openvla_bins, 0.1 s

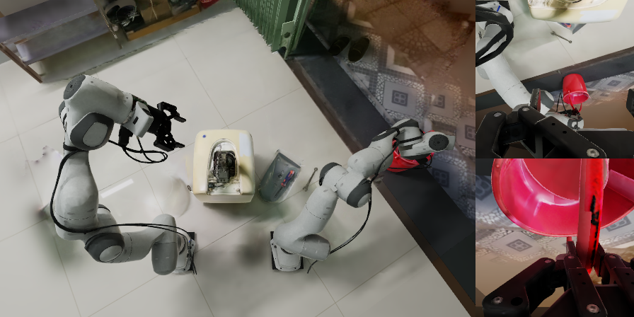R 976 -97 1355, 46 -10 88, -58 -78 22, 20. L -178 -82 859, 59 24 77, -1 -95 31, 87. Camera 1564, 3 -31 -95

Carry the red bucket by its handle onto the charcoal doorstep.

128 129 132 128 128 128 1 128 128 128 128 128 128 254
